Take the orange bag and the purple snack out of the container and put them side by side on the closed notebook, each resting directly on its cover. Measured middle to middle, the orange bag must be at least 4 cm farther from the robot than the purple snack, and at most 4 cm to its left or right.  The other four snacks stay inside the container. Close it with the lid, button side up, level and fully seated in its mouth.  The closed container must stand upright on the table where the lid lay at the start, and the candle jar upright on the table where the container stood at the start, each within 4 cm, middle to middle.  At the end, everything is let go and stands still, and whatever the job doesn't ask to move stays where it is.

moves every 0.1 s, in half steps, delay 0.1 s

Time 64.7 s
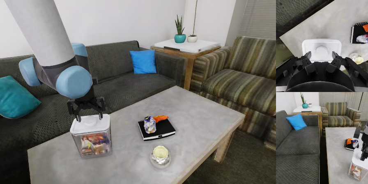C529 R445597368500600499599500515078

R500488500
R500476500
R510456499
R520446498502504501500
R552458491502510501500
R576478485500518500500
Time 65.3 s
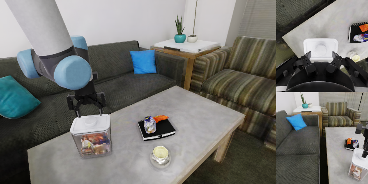C529 R447591367500600499599500514078

R618496475500526500500
R641500468500530500500
R660504463500532500500
R663506462500534500500
R664506460500536500500
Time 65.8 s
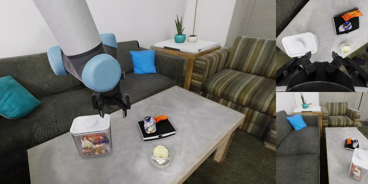C529 R475589361500600500600500493078

R664508460500536500500
R655516462500534500500
R650526464500534500500
R619550469500522500500
R596568476500512500500
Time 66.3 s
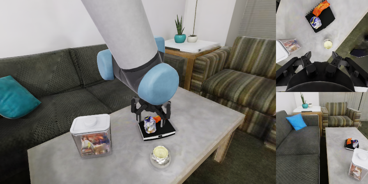C529 R511593353500600500594500467078

R559578484
R542576488
R521556492
R516538496
R508518495
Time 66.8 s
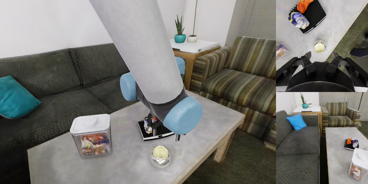C529 R523607350500600500593500464078

R504510498
R499504497
hold
hold
hold
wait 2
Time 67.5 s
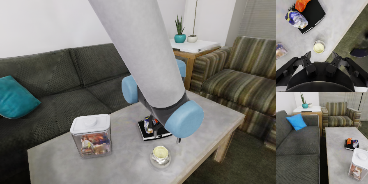C529 R523609350500600500593500464078

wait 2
R497510501
R495518501
R486540501
R480556502
R479562504
R483554506
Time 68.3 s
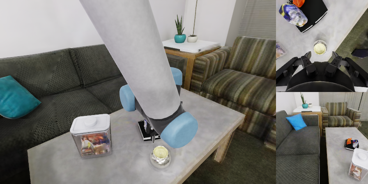C529 R521616350500600500593500464078

R488540504
R491534504
R496528502
R498530503
R500524504
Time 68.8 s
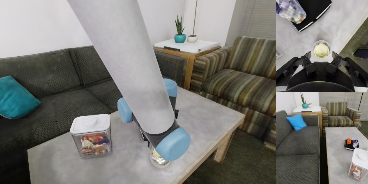C529 R519625350500600500593500464078

R500522504
R500510504
R500506504
hold
hold
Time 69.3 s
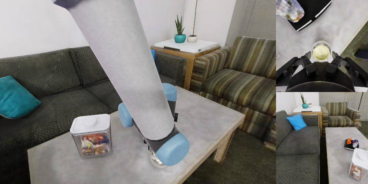C529 R519629350500600500593500464078

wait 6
R500496500
R500496500
R500494500500500500495
R502492501500500500495
R502490501500500500489
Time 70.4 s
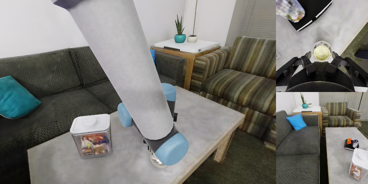C529 R518629350500600500593500464076

R503490502500500500494
R503488502500500500489
R503488502500500500494
R503486502501500498487
R503486502501500498488
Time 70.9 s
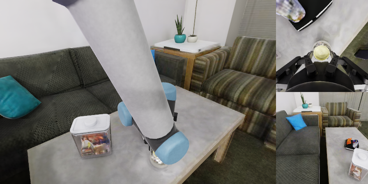C529 R518628350499600499593500464066

R506478501501500498488
R506474501500500500488
R505462503
R505456503
R506454501
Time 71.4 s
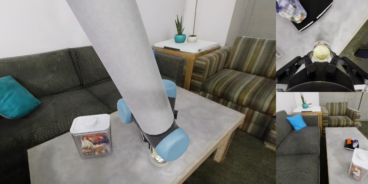C529 R518625350499600499593501464066

R506460501
R504474500
R504484500
R504490500
R506490501
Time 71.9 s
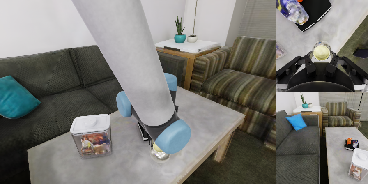C529 R518620350499600499593500464066

R506490501
R504494500
R504494500
R504494500
R503496499
R503496499
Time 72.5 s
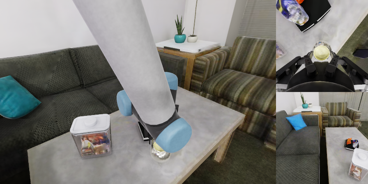C529 R518619350500600500593500464066

R503496499
R503496499
R503496499
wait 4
R491496507
R480492514
R453482532
R433474546
R411470568
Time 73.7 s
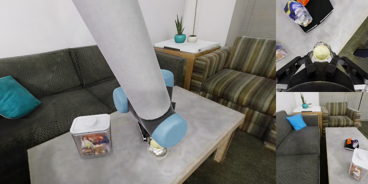C529 R514617353500600500593500464066

R402472581
R399482596
R402490602
R406498607
R408502608
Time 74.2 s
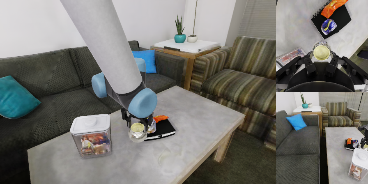C529 R493612372500600500593500464066

R412514608
R415524610
R426534605
R434538598
R449544574
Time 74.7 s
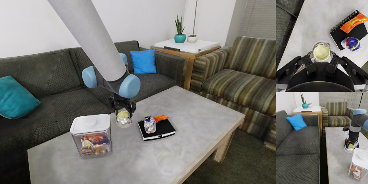C529 R475614397500600500593500464065

R460546555
R477552523
R486554508
R492548498
R492540498
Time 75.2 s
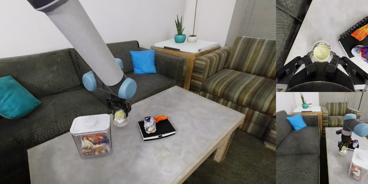C529 R470623407500600500593500464065

R492532498
R493530496
R492522498
R492516498
R492512498
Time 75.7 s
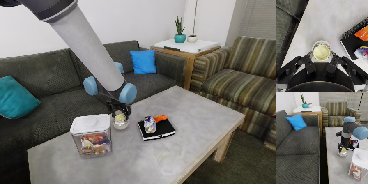C529 R470627407500600500593500464065

R493512496
R493512496
R495508497
R497506498500500500514
R497506498500500500514
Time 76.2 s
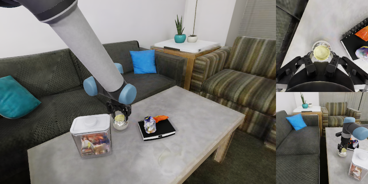C529 R470627406500600500593500464065

R497504498500500500514
R497504498499500502505
R497504498
R497504498
R497506498
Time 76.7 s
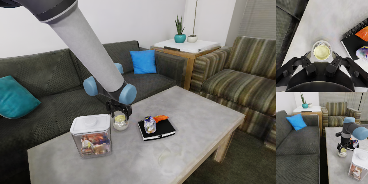C529 R470627407500600500593500464079

R497506498
R498506496
R496506495
R496506495
R496504495
R496504495
R497504498
hold
R498490499
R497478498
R497444498
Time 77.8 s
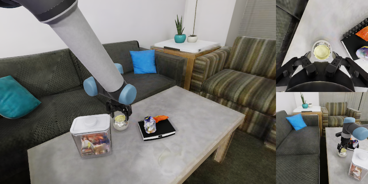C529 R469627406500600500593500464079

R500416500
R501386503
R501376503
R501386503
R501404503
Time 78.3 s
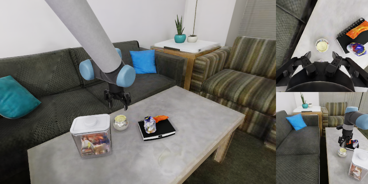C529 R469607406499600499593500464079

R502436504
R501454503
R501478503
R499488502
R501494503
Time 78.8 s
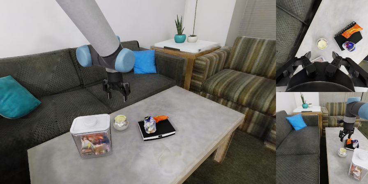C529 R469596406499600499593500464079

R501494503
R501494503
R501494503
R501494503
R501496503
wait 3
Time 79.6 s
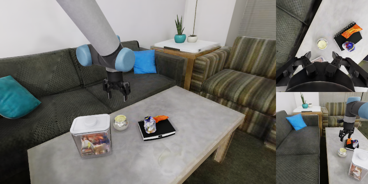C529 R469596406499600500593500464079

hold
hold
hold
hold
hold
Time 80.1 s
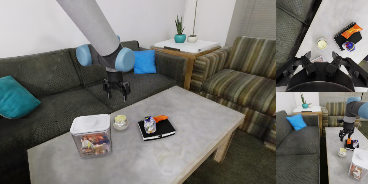C529 R469596406499600500593500464079

hold
hold
hold
hold
hold
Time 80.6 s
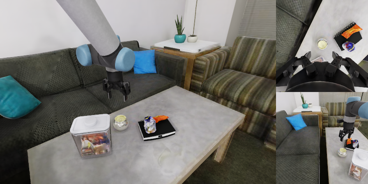C529 R469596406499600500593500464079

done
